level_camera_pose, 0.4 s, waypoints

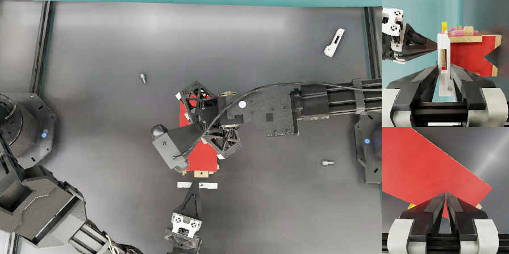R 10 693 186, -20 97 16, -56 -25 79, 0. L 0 724 48, 29 0 96, -1 100 0, 14. Camera 812, -1 97 25, 100 1 0
R503673296480597516444475579000 L500681262529500596499600500014

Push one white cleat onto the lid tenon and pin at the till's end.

R503674297480597516444475579000 L500681263529500596499600500000
